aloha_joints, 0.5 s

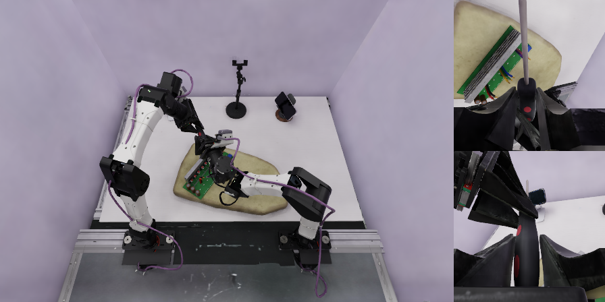R joints 62 104 58 55 41 18, 331 94 247, 93 35 13, 37 -84 -41, 33. L joints -17 108 118 -74 19 -40, 369 111 260, 31 -43 -85, 24 -83 51, 24. Camera -157 3 970, 51 0 -86, 0 -100 0
[-0.301, 1.893, 2.067, -1.290, 0.335, -0.702, 0.28, 1.080, 1.814, 1.014, 0.964, 0.711, 0.313, 0.38]

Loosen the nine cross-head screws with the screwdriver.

[-0.301, 1.893, 2.067, -1.290, 0.335, -0.702, 0.00, 1.064, 1.835, 1.051, 0.944, 0.690, 0.318, 0.37]
